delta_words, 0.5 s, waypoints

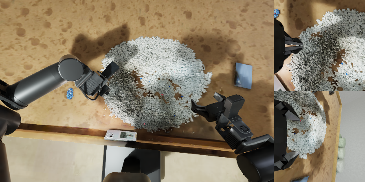R 298 598 95, -23 60 77, 96 2 27, 107. L -164 713 141, 5 100 4, 74 -1 -68, 6. Camera 762, 1 98 19, 100 -1 0

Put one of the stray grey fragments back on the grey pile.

R right 0 L right 108 down 14 near 9 tipaway 2 cw 12 tipright 2 close 6
